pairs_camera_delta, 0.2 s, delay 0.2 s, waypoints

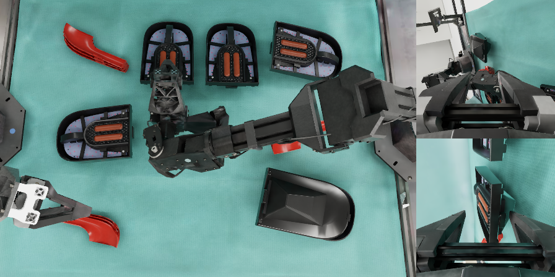R -82 -130 779, -2 -78 62, -3 62 78, 66. L -185 102 526, 81 32 49, -54 6 84, 40. Camera 791, 1 -23 -97

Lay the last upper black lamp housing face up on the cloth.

R: position x=+2 y=+27 z=-37 rotation rx=+0.0 ry=+0.1 rz=+0.0 grip=-1 | L: position x=+0 y=+0 z=+0 rotation rx=-0.1 ry=+0.0 rz=-0.5 grip=-1
